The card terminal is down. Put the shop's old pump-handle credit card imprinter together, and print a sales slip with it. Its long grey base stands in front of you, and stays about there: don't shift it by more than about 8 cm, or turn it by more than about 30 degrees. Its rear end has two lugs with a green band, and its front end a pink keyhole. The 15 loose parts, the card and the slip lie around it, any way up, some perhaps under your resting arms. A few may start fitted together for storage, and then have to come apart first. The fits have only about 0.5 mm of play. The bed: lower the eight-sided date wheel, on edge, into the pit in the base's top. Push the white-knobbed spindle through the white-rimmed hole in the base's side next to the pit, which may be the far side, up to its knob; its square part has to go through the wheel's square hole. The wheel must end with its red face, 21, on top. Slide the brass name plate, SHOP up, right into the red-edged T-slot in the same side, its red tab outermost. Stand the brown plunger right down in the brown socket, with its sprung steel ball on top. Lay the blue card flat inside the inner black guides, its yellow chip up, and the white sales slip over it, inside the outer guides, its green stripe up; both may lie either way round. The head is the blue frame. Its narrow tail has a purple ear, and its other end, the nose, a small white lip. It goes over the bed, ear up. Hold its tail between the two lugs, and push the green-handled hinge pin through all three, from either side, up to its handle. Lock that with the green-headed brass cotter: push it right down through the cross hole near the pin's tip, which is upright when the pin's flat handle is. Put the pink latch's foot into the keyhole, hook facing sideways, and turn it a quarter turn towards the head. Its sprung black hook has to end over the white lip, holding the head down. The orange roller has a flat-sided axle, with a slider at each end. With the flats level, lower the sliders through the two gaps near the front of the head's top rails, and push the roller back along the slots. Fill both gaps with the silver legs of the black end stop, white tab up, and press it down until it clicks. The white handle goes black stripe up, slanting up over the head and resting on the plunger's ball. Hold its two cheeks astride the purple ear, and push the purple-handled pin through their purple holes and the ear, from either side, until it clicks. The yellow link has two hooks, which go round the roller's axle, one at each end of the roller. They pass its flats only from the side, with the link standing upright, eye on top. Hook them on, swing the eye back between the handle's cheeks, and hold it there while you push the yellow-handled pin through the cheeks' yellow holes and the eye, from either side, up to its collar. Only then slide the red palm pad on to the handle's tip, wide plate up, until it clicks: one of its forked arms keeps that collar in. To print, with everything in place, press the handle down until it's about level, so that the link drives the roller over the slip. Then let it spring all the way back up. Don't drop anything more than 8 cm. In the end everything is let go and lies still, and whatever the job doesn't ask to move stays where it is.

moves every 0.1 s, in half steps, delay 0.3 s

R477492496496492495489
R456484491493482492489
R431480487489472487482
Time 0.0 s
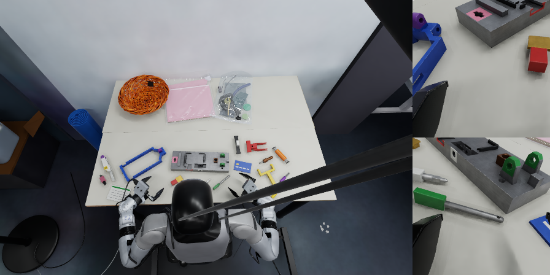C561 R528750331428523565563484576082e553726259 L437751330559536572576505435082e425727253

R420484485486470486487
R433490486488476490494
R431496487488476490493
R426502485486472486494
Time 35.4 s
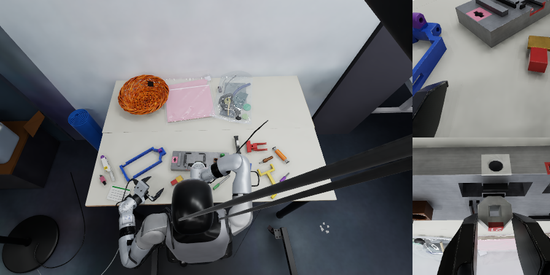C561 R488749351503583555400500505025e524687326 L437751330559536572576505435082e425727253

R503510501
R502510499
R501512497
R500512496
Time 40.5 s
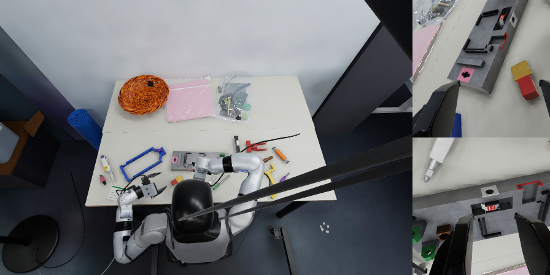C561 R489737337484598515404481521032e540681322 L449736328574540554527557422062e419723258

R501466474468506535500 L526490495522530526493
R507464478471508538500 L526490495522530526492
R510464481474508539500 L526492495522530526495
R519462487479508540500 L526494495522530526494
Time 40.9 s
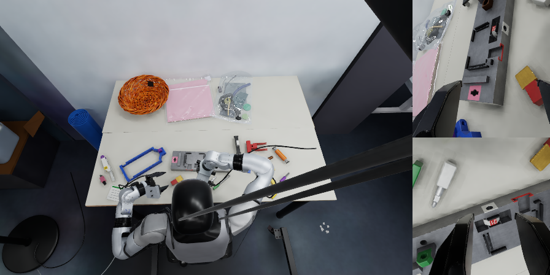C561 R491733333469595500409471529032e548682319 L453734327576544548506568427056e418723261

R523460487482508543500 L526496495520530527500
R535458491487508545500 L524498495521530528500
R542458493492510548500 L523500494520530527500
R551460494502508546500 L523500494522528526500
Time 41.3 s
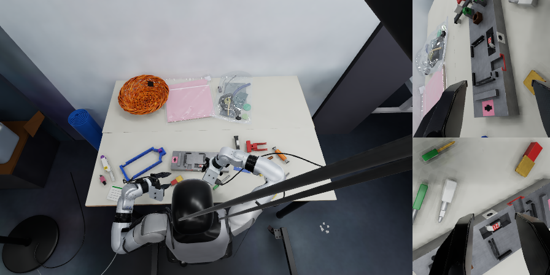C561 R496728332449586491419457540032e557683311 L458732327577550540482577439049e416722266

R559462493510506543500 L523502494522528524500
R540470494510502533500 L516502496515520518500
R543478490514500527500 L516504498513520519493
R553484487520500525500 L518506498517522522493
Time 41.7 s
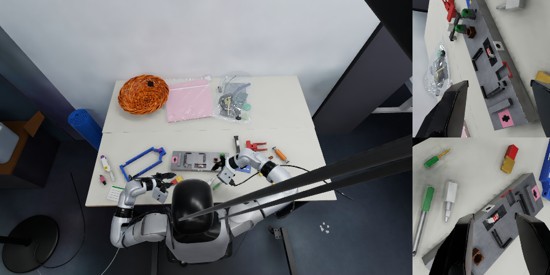C561 R509723331428569496437437546032e565683300 L462731326575557534459580457048e415721271

R555498486522498520500 L522506496520528527493
R539510484521494516500 L522508496520528527495
R519508489512496510500 L522510496520528527500
R511502496504498505500 L522512496520528527500
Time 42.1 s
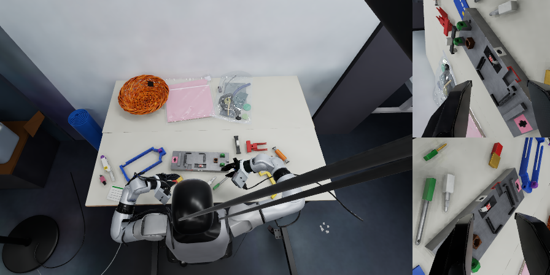C561 R517722329421561503445426539032e567682294 L465731326572562531446579470041e414721276

R502496499 L522514496523528528500
R501496502 L520516497523528528500
L520518497520530527500
L523518498520530527500
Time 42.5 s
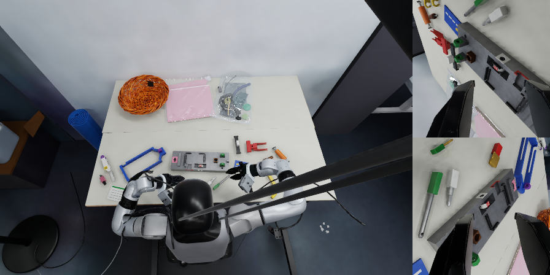C561 R519723328419558505446423533032e568682292 L469732325567569528430571492038e415720282

R498496501 L523520498520528527500
R498496501 L523520498522528526500
L523522498522528526500
L523522498522528526500
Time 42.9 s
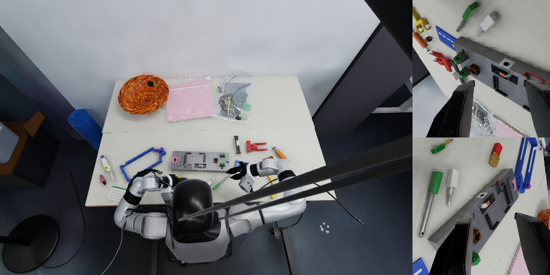C561 R520723328419558505447422534032e568682292 L473735325561575526421559515038e416720288

L523524498521528528500
L521526499521528528500
L521528499523528528500
L522530501523528528500
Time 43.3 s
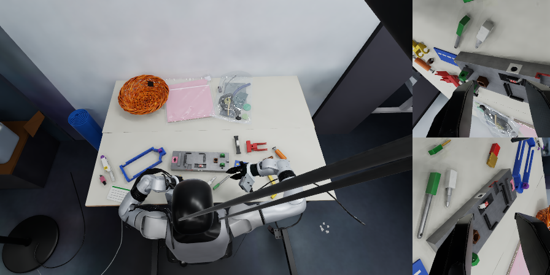C561 R519723328418557505447422534032e568682292 L477738324553580527417543537038e420720295

L522532501523530528500e521490535
L522534501523528528500e519488534
L511524502516518520500
L513522500511514513500
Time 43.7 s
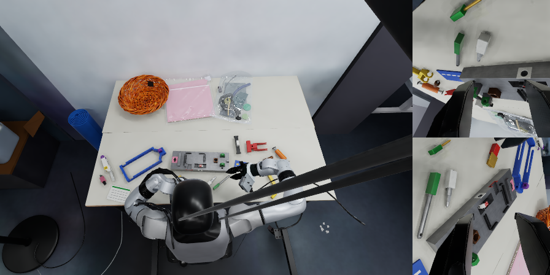C561 R519723328418557505447422534032e568682292 L482743324546584529421524556038e424721300

L511520502511514513500
L512518504513514512500
L507516506510510511500
L505514507510508509500e507492512
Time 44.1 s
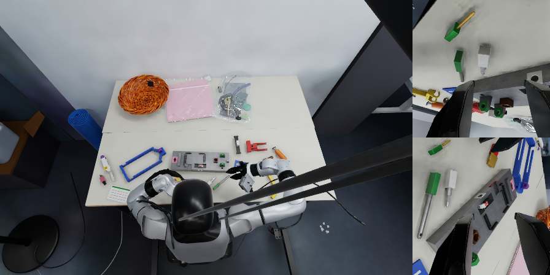C561 R519723328418557505447422534032e568682292 L484747323540586531426510567038e426720304

L505514507509506507500e505490513
L507514506507506508500
L508512504507506506500
L507506506506504504500
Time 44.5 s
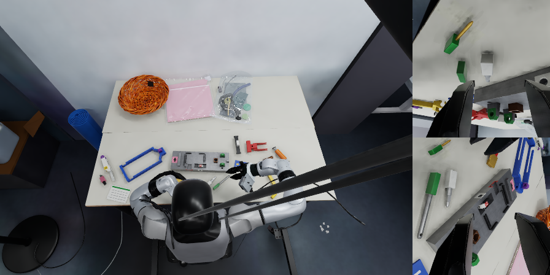C561 R519723328418557505447422534032e568682292 L485750323537586533430503571038e428721305

L503502508
L502500506
L502500506
L502498506
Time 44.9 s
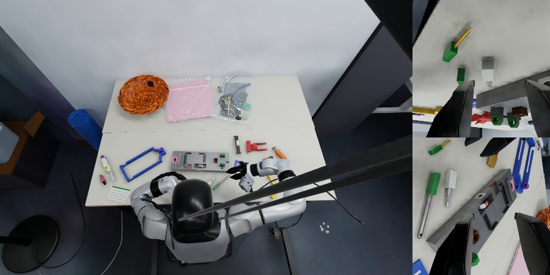C561 R519723328418557505447422534032e568682292 L486752323536587534431500573038e429720306

L502498506
hold
hold
hold
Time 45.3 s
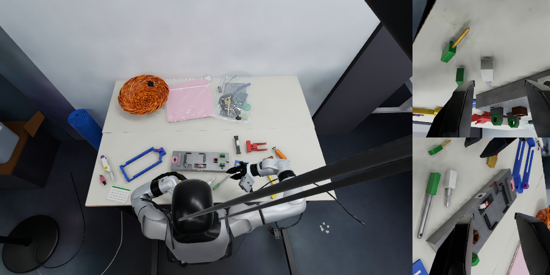C561 R519723328418557505447422534032e568682292 L486751323536586535431500573038e429720306

hold
L511500507
L521500509500498500500
L523502511
L516504509
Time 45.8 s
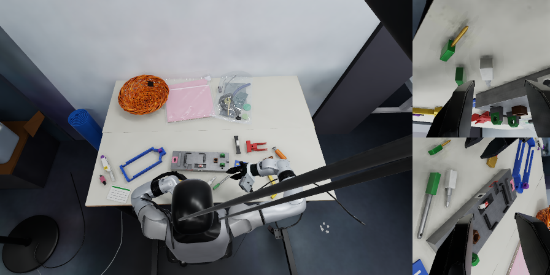C561 R519723328418557505447422534032e568682292 L486751324536586535431499573038e430720307

L514504508498496501500
L512502508
L514500508
L514500508500496500500
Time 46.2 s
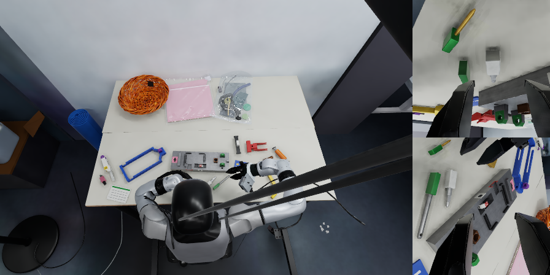C561 R519723328418557505447422534032e568682292 L491752325536586535431500572038e433721309

L512500508e507488512
L507500506e499488509
hold
hold
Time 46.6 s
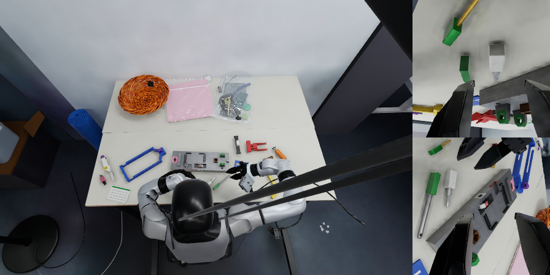C561 R519723328418557505447422534032e568682292 L493752326536586535430500571038e436720310

hold
hold
L505518507
L508534510502498499500
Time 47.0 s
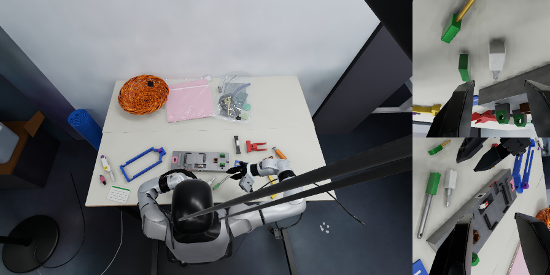C561 R519723328418557505447422534032e568682292 L493752327535587535430500571038e436720311

L506536511
L505530509
L507526508
L507524506
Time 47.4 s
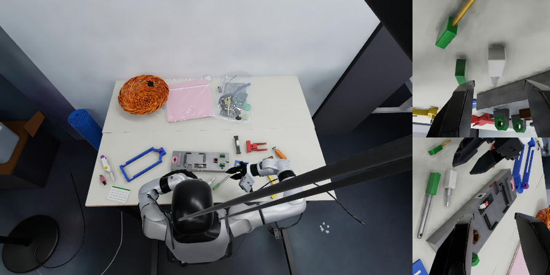C561 R519723328418557505447422534032e568682292 L495756328535586536429500570038e437722310

L505516502
L504514500
L506514500
L505516502
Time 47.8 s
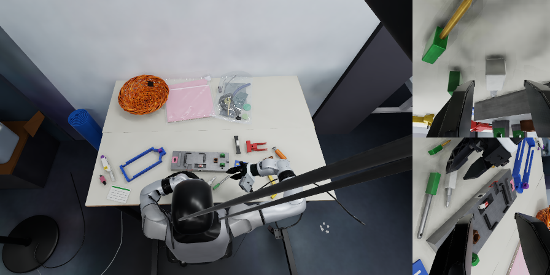C561 R519723328418557505447422534032e568682292 L495760330535586537428499570038e438723309

L505518502
L504514500
L504508499
L503504497
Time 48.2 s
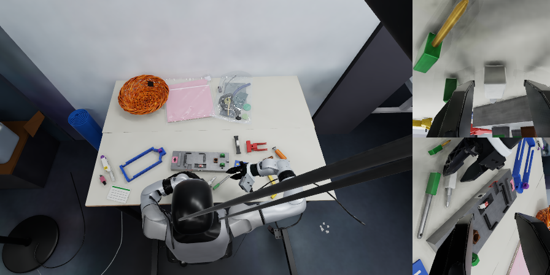C561 R519723328418557505447422534032e568682292 L496762331535586537428499570038e438724309

L502502495499502498468
L502502495499502498468
L502500495499502498482
L501500497500500500491
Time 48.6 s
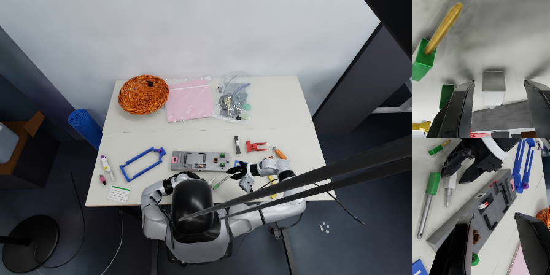C561 R519723328418557505447422534032e568682292 L496763331535586537429499570025e439724308

L501500497500500500491
L501500497500500500491
hold
hold
